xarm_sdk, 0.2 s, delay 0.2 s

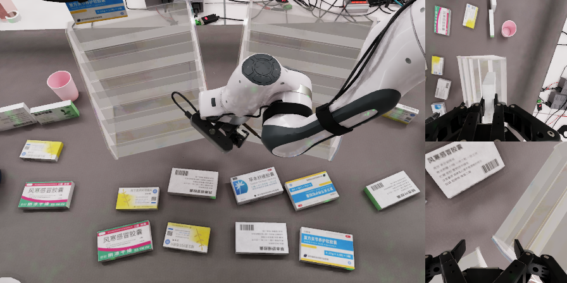R 449 16 62, 21 26 -94, 58 74 33, 88. L 588 300 416, 10 -7 -99, 97 22 8, 19. Camera -23 2 799, 52 3 -86, 0 -100 -4
right.set_servo_cartesian([449.3, 16.4, 61.8, 160.4, 0.3, 141.9])
right.set_gripper_position(845)
left.set_servo_cartesian([588.4, 300.4, 416.0, 175.2, 4.9, 102.1])
left.set_gripper_position(180)

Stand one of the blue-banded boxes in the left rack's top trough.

right.set_servo_cartesian([447.6, 17.7, 59.6, 160.3, -0.4, 142.0])
right.set_gripper_position(849)
left.set_servo_cartesian([602.9, 316.0, 410.3, 172.5, 4.9, 103.2])
left.set_gripper_position(173)
